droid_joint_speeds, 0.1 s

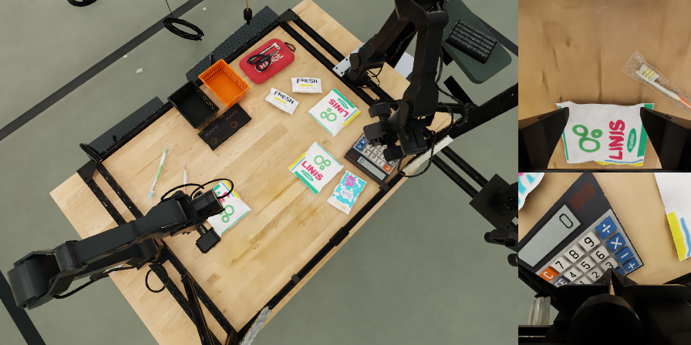R joints 58 95 53 -49 -1 87, -225 -322 41, 1 -1 -100, 87 -50 1, 0. L joints -12 68 34 -55 0 -11, -35 301 63, 0 -4 -100, 100 -2 0, 77. Camera -198 199 888, 18 -17 -97, -67 -74 0

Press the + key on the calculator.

[-0.11, -0.34, -0.44, 0.12, 0.00, -0.10, 1.00, 0.03, 0.00, 0.02, -0.01, 0.00, 0.01, 0.03]
